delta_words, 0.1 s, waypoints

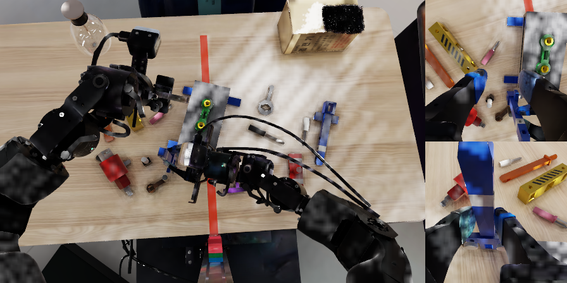R -94 641 110, -91 35 22, 23 -2 97, 18. L -110 543 226, 10 92 39, 98 -1 -22, 34. Camera 750, 1 98 22, 100 -1 0

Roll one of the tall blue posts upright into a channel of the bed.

R right 1 away 10 cw 1 close 18 L right 0 tipaway 0 open 1
